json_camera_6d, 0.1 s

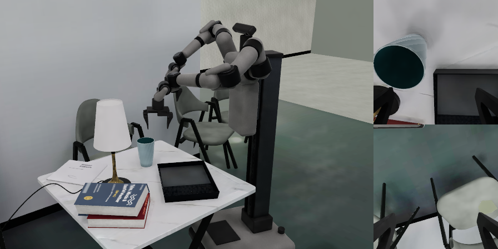R -101 -142 2239, -2 94 35, -94 10 -32, 89. L -137 10 1819, -4 94 34, 99 -1 15, 89. Camera 825, 0 -94 -34
{"right": {"position": [-0.101, -0.142, 2.239], "rotation": [0.339, 0.333, -0.880, -0.940, 0.102, -0.324], "gripper": 0.089}, "left": {"position": [-0.137, 0.010, 1.819], "rotation": [-0.144, -0.338, 0.930, 0.989, -0.013, 0.148], "gripper": 0.089}}

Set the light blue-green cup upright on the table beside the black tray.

{"right": {"position": [-0.101, -0.142, 2.239], "rotation": [0.339, 0.332, -0.880, -0.940, 0.103, -0.324], "gripper": 0.089}, "left": {"position": [-0.136, 0.009, 1.819], "rotation": [-0.148, -0.333, 0.931, 0.989, -0.027, 0.147], "gripper": 0.090}}
